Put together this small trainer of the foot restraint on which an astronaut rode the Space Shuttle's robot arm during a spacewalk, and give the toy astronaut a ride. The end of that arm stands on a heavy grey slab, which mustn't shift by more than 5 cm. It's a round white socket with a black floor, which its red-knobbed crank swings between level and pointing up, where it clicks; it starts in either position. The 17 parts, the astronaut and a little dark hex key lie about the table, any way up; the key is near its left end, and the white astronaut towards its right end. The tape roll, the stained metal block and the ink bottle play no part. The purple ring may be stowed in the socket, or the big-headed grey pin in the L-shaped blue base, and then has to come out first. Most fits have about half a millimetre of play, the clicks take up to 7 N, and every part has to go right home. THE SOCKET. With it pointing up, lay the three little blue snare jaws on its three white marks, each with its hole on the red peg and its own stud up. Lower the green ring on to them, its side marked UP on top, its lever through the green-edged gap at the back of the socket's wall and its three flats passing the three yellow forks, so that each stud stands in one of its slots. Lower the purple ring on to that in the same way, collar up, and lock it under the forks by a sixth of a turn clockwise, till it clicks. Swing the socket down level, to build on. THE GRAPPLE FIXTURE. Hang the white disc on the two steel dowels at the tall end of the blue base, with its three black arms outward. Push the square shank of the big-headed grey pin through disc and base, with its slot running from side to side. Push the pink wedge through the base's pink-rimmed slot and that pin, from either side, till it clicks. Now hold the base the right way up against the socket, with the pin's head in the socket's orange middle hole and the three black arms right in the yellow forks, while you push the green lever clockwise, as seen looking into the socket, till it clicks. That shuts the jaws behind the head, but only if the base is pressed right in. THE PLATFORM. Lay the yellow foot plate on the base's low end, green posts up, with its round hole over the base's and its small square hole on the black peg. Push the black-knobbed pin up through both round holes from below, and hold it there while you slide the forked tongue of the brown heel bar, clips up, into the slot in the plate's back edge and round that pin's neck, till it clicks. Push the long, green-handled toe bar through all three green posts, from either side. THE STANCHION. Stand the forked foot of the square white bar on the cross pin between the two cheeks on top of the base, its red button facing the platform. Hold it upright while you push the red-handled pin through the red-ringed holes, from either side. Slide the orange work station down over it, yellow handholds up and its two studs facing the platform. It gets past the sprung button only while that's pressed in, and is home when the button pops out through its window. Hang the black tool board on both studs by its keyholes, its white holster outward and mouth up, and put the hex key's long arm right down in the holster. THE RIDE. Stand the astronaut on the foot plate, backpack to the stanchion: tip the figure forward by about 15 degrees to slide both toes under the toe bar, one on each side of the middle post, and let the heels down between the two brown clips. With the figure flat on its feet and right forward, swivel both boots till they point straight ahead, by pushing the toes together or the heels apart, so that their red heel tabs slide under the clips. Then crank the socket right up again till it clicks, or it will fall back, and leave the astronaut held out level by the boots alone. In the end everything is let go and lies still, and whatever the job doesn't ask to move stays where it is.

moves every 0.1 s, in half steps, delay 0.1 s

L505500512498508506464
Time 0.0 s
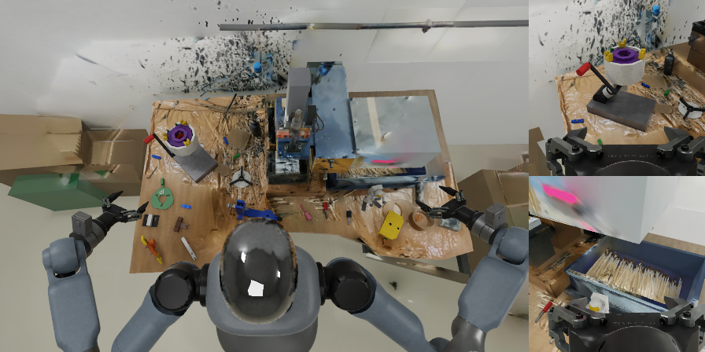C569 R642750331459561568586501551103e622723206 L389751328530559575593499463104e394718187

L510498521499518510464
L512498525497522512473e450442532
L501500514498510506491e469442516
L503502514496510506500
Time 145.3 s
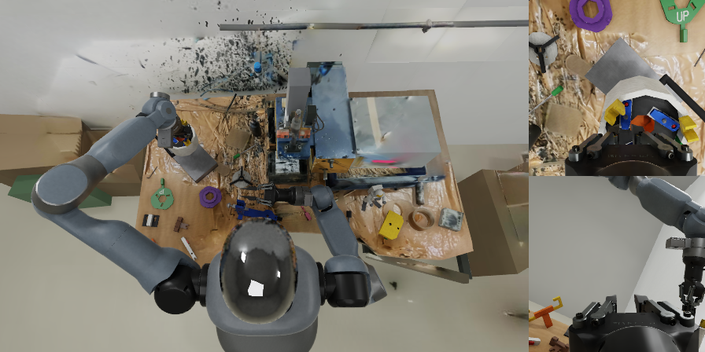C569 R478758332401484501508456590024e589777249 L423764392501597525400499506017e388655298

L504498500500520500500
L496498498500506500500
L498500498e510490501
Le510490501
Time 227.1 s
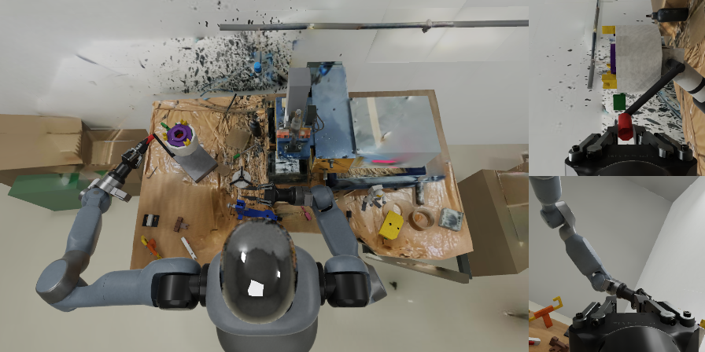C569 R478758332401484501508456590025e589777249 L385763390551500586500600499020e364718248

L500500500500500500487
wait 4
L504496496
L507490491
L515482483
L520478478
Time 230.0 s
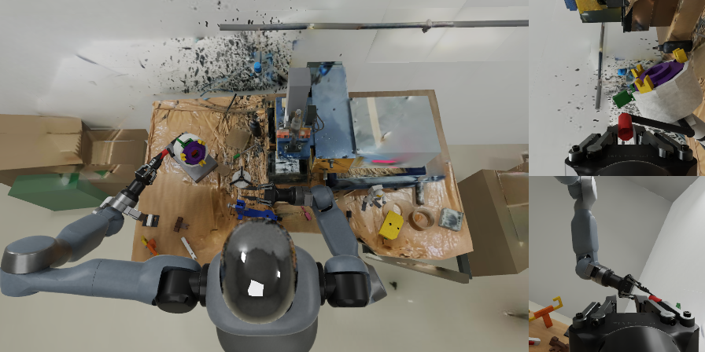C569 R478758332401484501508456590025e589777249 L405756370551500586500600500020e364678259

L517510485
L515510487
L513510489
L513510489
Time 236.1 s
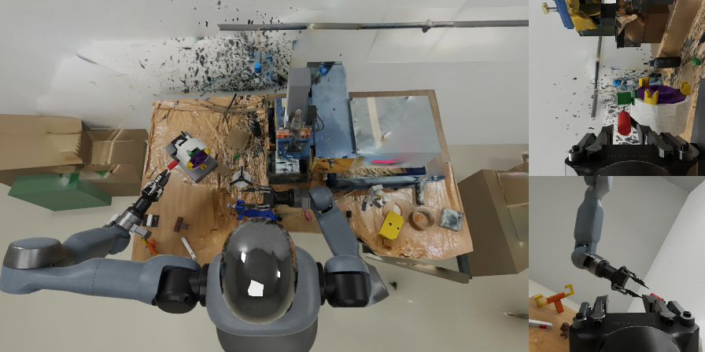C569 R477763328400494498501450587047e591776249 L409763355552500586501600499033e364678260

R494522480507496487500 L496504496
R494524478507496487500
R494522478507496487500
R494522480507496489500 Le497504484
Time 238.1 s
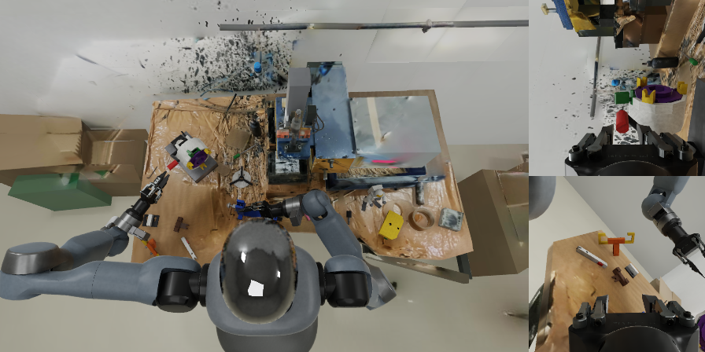C569 R477788316408538493467429563047e595774247 L408763354552501586501600499033e364679257

R510526495517496487500
R506518496513496491500
R508518497513496491500e518490505
R512524501517496489500e523488506
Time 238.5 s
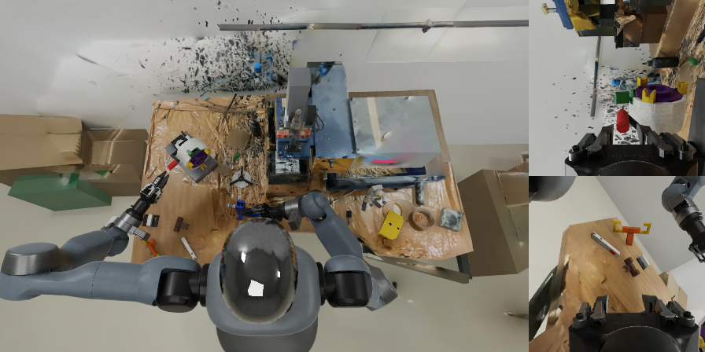C569 R479794316412547496459426553047e597773247 L408763354552501586501600499033e364679256

R514526503521494486500
R506514500513496493500
R508512501513496493500 Le499504488
R514522505519496488500e525484508 Le499504488
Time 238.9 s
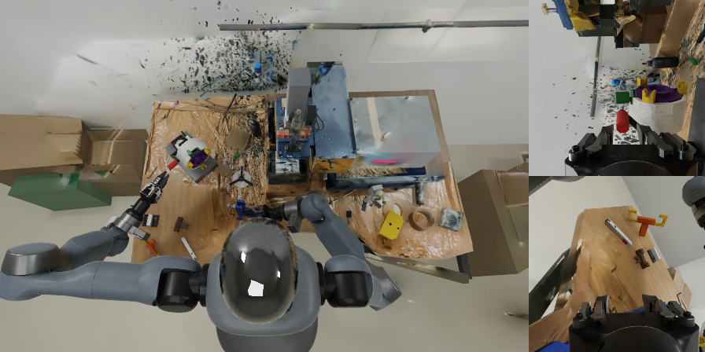C569 R481798317415553500451424542047e600771247 L408764354552501585501600498033e364679256

R515522507521496488500e531480512
R515520509521494488500
R515518511523492488500
R513514511521494490500
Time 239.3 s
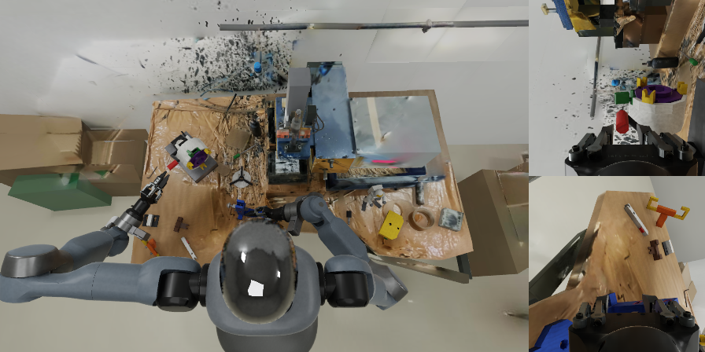C569 R484803319420560506443422528047e604768249 L408764354552501586501600499033e364680255

R513514511521494490500e535474517
R515516511523492490500e546468523
R517512513521494490500
R513508513523492492500
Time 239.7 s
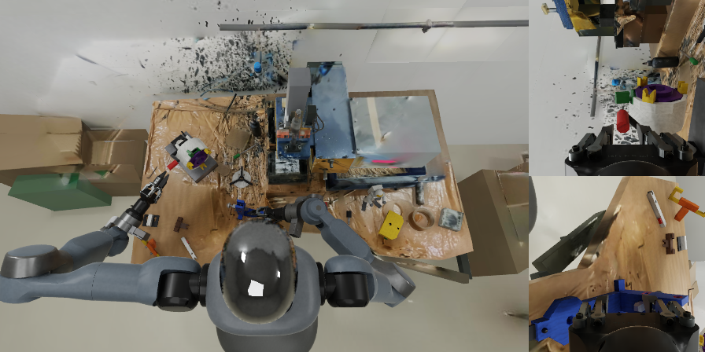C569 R487805322424564512438423515047e609765251 L408763354552501586501600499033e364680255

R513510517527490492500e532472520
R511508509517494493500e538468529
R511506513521492492500
R510502521531488492500
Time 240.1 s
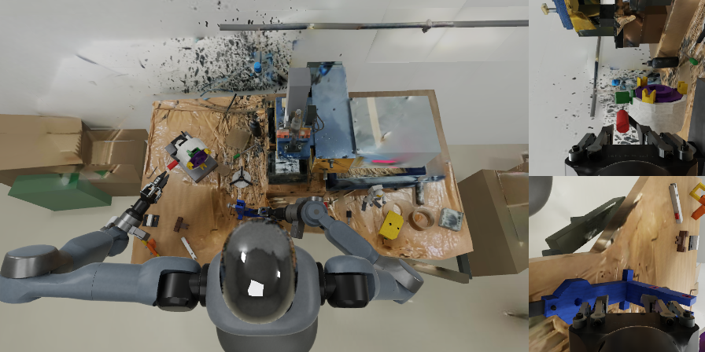C569 R489807326427565520433426496047e615760254 L408763354552501586501600499033e364680255

R509504511517492493500e524474522
R507502508518492495500e528468528
R510498521529486492500
R509498517531484492500 Le499504488
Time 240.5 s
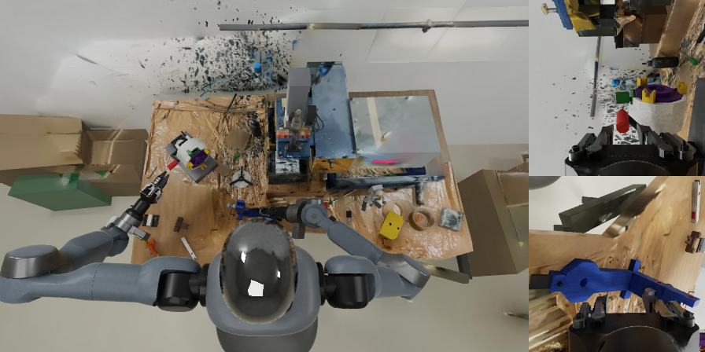C569 R491808330429565527430432478047e619755257 L408763354552501586501600499033e364680255

R508494519532484494500 Le499504488
R505496516532482494500e524468522
R503494516532482494500e524466526
R505494514532482494500
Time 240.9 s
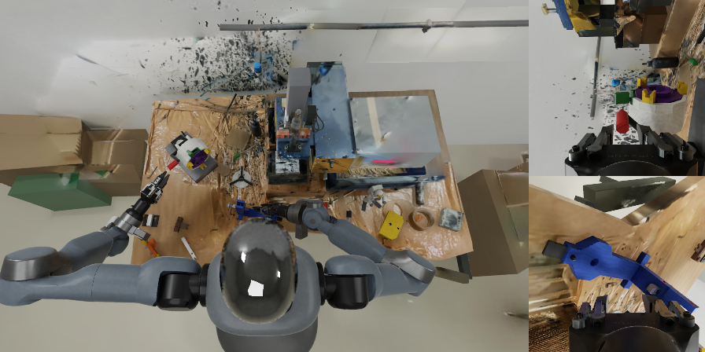C569 R492806333428561532431442457047e622751260 L408764354552501586501600499033e363680254

R503494510530480496500
R500496506530478494500
R500496506530478494500
R498494498528478496500
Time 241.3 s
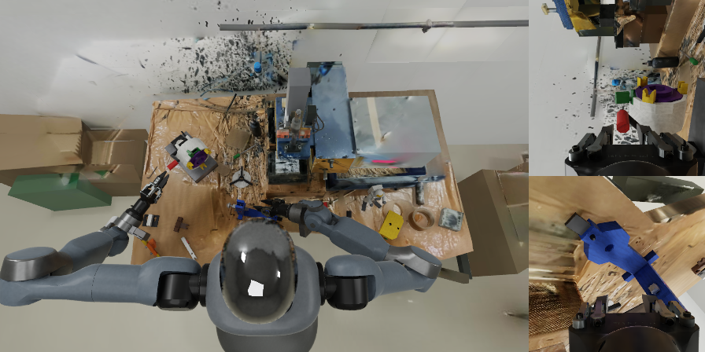C569 R492804335424556534439459432047e625747263 L408763354552501586501600499033e363680254

R500496498526478496500
R497496492526476496500
R497498492526474494500
R497502486524472494500
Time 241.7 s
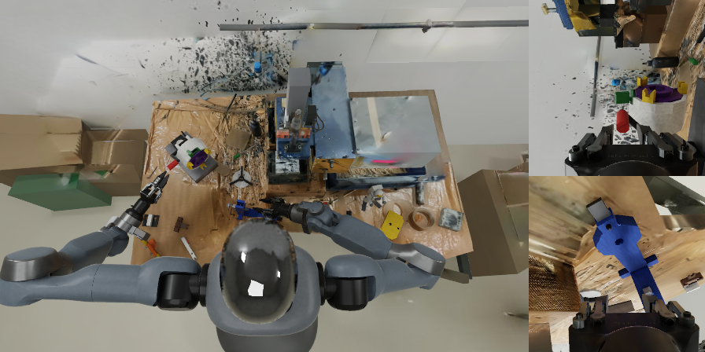C569 R491803333420552531452476416047e627743265 L408763354552501586501600499033e363680253

R497502486524472496500
R499506484520476496500
R499508486516480497500
R499506488514482497500
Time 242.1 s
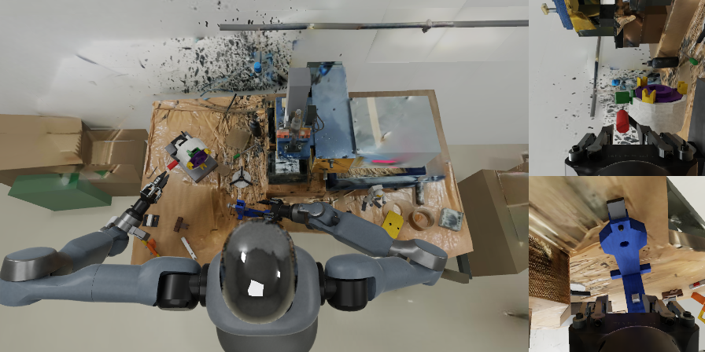C569 R489803330416549524467489406047e628742267 L408763354552501586501600499033e363680253

R496508494510488497500
R494508498504494498500
R490508499502496500500
R492506501
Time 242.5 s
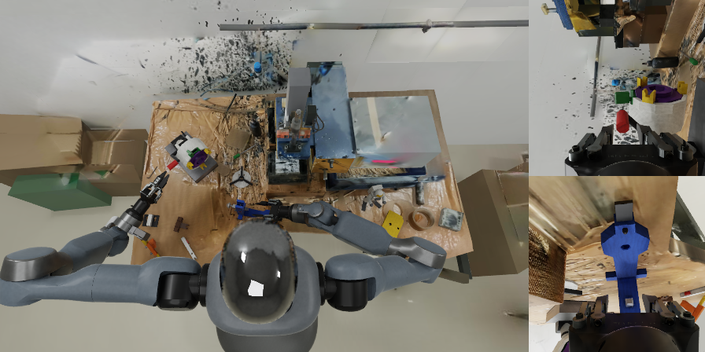C569 R488804328415549520474495404047e627742269 L408763354552501586501600499033e363680253

R492506501502498500500
R492506501504496498500
R492506499
R492506499502496500500
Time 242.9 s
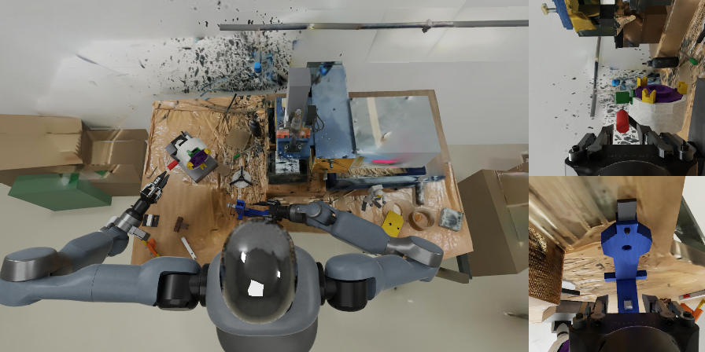C569 R487806328415549519476497403047e626743270 L408763354552501586501600499033e363680253

R492506499
R492506503502498500500 Le499504490
R492506501502496500500 Le499504490
R492506501
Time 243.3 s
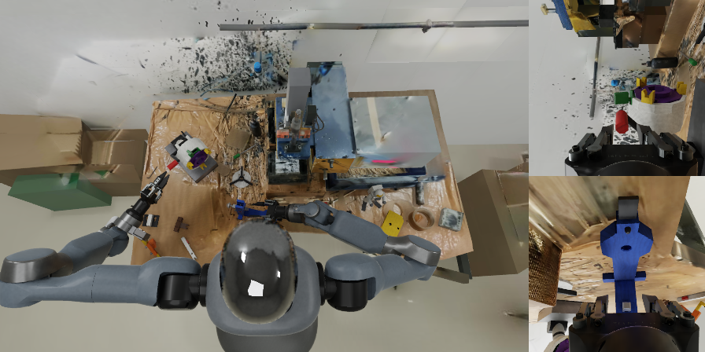C569 R485807328415549518478498402047e625744271 L408764354552501586501600499033e363681253

R492506501502498500500
R494504498504498500500e499494516
Re501492516
hold
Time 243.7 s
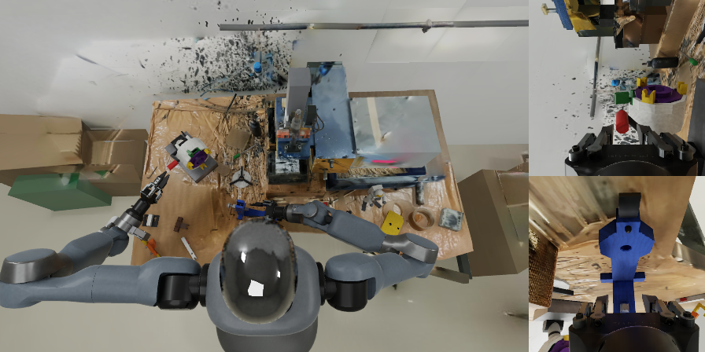C569 R483807328415549518480500402047e624745273 L408763354552501586501600499033e363681252

hold
hold
hold
hold
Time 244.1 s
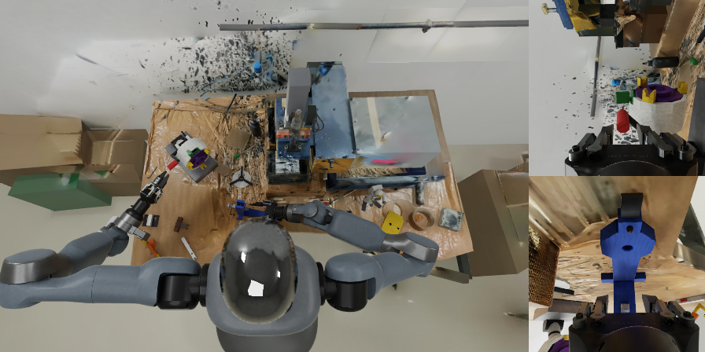C569 R484807328415549518480500402047e624745274 L408763354552501586501600499033e363681252

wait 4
R484510505
R473516508
R476512504502500502500
R482510503
R482512501
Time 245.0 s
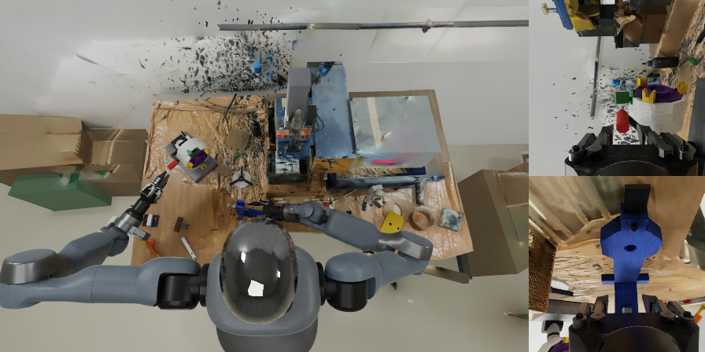C569 R480810329414548518479501402047e622747275 L408763354552501586501600499033e363681252

R480510500e489506519
R486510503e492500521
R488506503
R492502501
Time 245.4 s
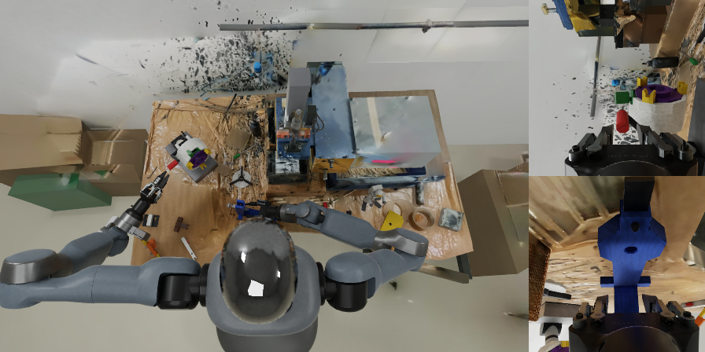C569 R477812330414548518479501402047e620749278 L408763354552501586501600499033e363681252

R490502501
R488504501
R488506501
R492504501e495496516
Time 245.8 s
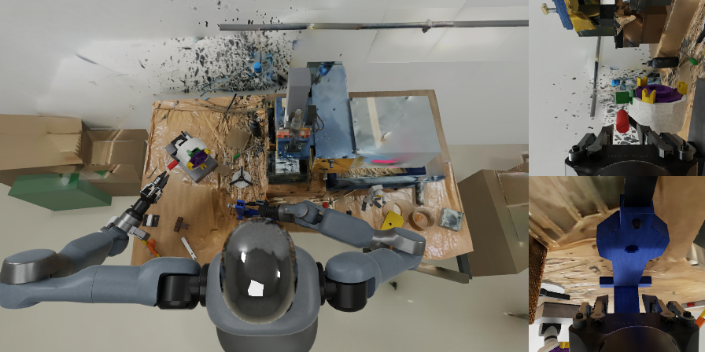C569 R475812330414548518479501402047e618750279 L408763354552501586501600499033e363681252

R494502500e499494516
hold
hold
hold
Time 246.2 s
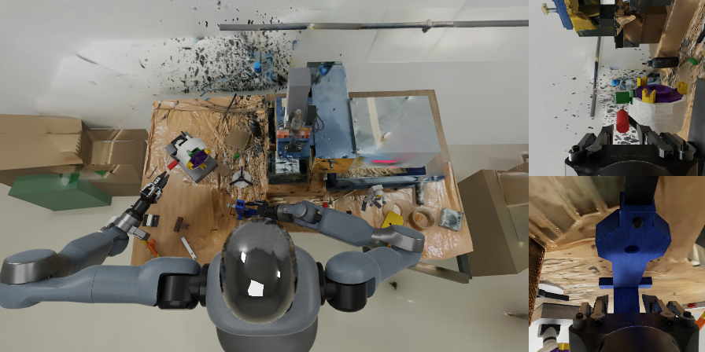C569 R475813330414548518479501402047e618749281 L408763354552501586501600499033e363681252

hold
R500500500500500500471
R500500500500500500471
R500500500500500500479
R500500500500500500485
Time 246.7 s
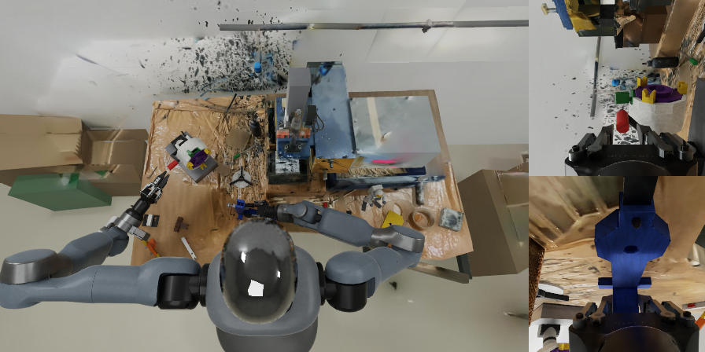C569 R475813330414548518479501402034e618749281 L408763354552501586501600499033e363680252

R500500500500500500485
R500500500500500500485
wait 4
L512504495492498503500
L521510492484498503500
L529508490480500504500
L527510490482500503500
